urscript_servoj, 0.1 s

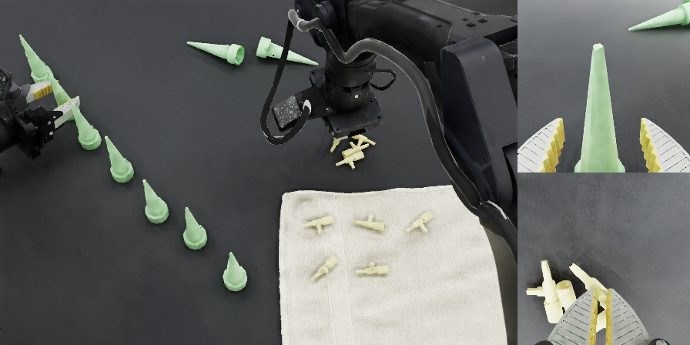R joints 21 133 102 -58 3 -85, 419 -118 34, 3 -4 -100, 97 26 2, 4. L joints 22 137 62 45 59 26, 496 285 44, 70 -66 -26, -68 -73 1, 41. Camera -15 1 716, 48 0 -88, -4 -100 -2
servoj([0.3729, 2.3203, 1.7778, -1.0198, 0.0456, -1.4833]) # right
rq_move(245) # right
servoj([0.3890, 2.3886, 1.0814, 0.7777, 1.0384, 0.4485]) # left
rq_move(136) # left

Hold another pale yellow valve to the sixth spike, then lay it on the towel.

servoj([0.3760, 2.3951, 1.8671, -1.0604, 0.0456, -1.4794]) # right
rq_move(255) # right
rq_move(134) # left
